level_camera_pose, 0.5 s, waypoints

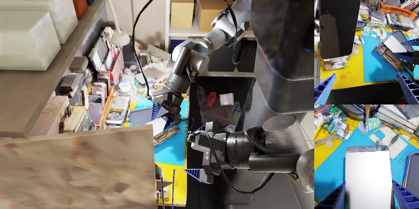R 1 675 591, -44 80 -41, -57 10 81, 76. L 91 569 388, -69 61 39, 20 -36 91, 102. Camera 742, 0 69 72, 100 0 0
R500669398456580459443510581076 L523642347431561539520464591102

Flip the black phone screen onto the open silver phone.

R501681397453581464440500580066 L524644336421559516520500598103
